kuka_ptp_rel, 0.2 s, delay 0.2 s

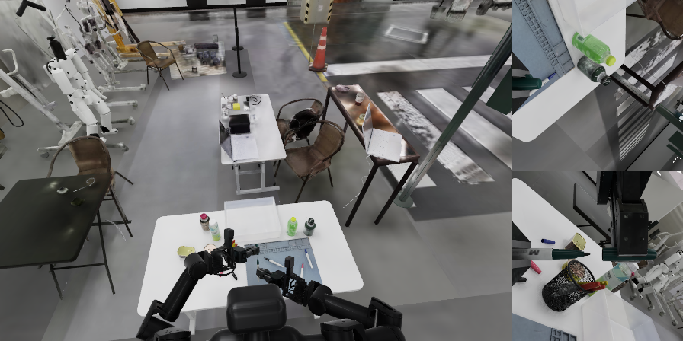R joints -23 -58 67 -118 -79 -3 -2, 375 -25 179, 52 81 -27, 58 -57 -58, 11. L joints -22 30 -25 -112 83 54 10, 454 -10 257, 41 -82 -40, -58 -57 58, 12. Camera -85 -9 1349, 70 -2 -71, -4 -100 -2

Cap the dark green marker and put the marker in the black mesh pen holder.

R: GRIP(0.0)
L: PTP_REL {A1 2.95, A2 0.90, A3 -0.51, A4 -1.61, A5 -1.98, A6 -1.87, A7 -1.18}
L: GRIP(0.0)
